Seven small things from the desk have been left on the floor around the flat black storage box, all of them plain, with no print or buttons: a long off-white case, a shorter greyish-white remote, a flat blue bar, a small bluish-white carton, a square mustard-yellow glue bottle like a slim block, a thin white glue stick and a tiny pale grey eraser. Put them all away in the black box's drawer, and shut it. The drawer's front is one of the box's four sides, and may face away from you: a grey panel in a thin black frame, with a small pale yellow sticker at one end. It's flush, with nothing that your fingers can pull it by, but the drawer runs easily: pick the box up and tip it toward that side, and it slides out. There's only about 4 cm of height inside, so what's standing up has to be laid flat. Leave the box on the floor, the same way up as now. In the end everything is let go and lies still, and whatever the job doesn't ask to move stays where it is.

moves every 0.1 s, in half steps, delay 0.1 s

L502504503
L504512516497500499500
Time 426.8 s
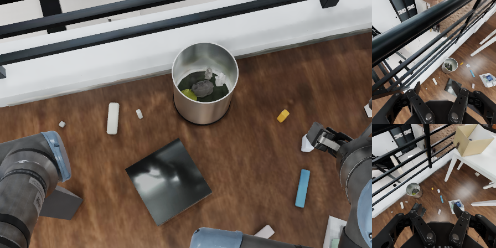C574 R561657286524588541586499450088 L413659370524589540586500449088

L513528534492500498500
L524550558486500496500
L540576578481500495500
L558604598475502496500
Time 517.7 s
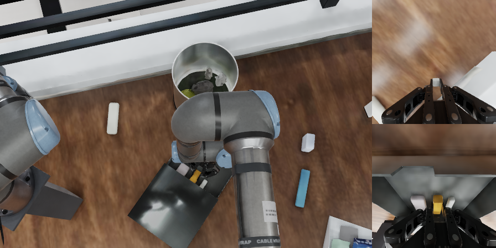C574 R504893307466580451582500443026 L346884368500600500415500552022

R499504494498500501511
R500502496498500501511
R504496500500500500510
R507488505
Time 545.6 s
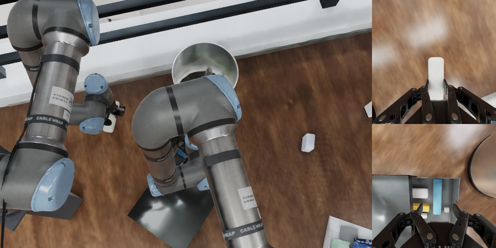C574 R504881324500600499557500582084 L418890369499600496401499516042

R501490502
R501490502
R501494502
R501494502
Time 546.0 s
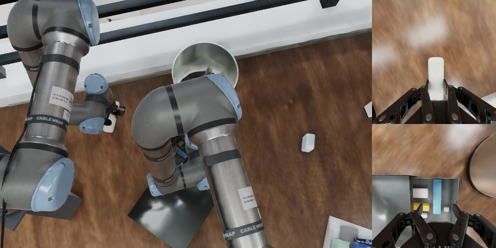C574 R504880324500600499557500582084 L418890369499600496401499516042

R500496500
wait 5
R515498498
R559494490
R622488472
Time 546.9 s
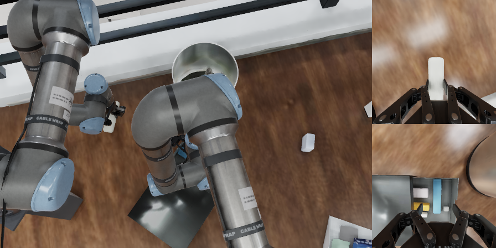C574 R504879324500600500557500582084 L418890369499600496401499516042

R688480446
R742474415
R700478423
R713476397
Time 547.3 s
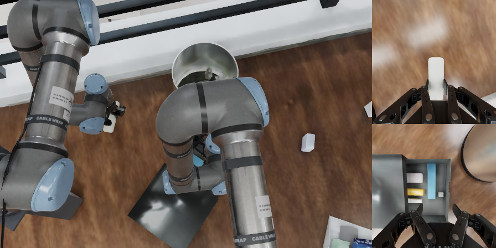C574 R524877319500600500557500582084 L418890369499600496401499516042

R713474374
R714472355
R665478381
R639480384
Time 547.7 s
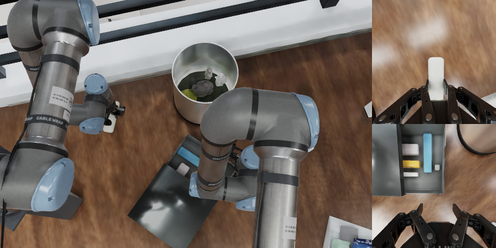C574 R549874306500600500557500582084 L418890369499600496401499516042

R600484409
R567490436
R541494458
R522496478
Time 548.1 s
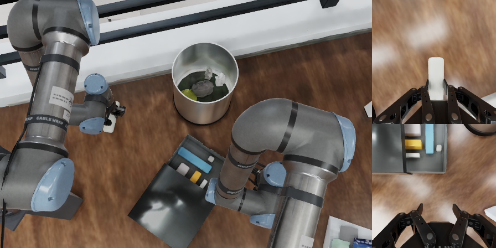C574 R563872294500600500557500582084 L418890369499600496401499516042

R510498490
R504500495
hold
hold
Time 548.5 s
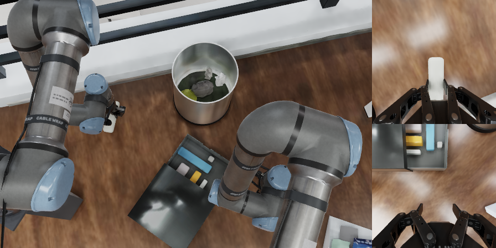C574 R565871292500600500557500582084 L418890369499600496401499516042

hold
L507500501499506498490
L531496501501520497490
L564492498501542497490
L604484496501568497490
L647478487503596498490
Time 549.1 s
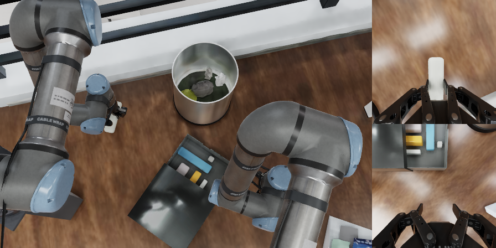C574 R565871292500600500557500582084 L421889369499600496403500523042

L685470473502620496490
L720464453502642496490
L744458428502658496490
L695466437501624497490
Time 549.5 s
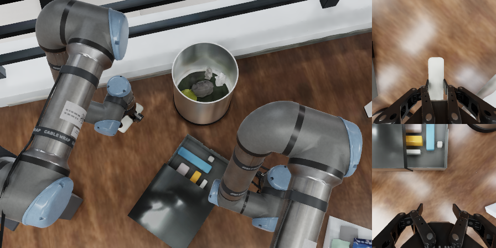C574 R565872292500600500557500582084 L445886366499600497429501570042

L704462414502630496490
L709458390502634496490
L723452362502646496490
L675460384502616499490
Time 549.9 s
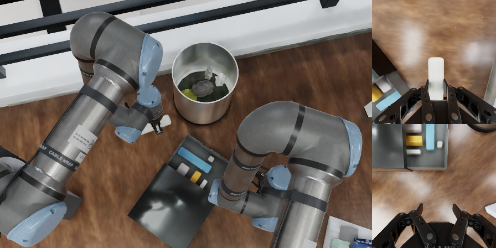C574 R565872292500600500557500582084 L470881355499600499478501597042

L672458370502616499490
L658458361502610499490
L648458356501608497490
L630462364501598497490
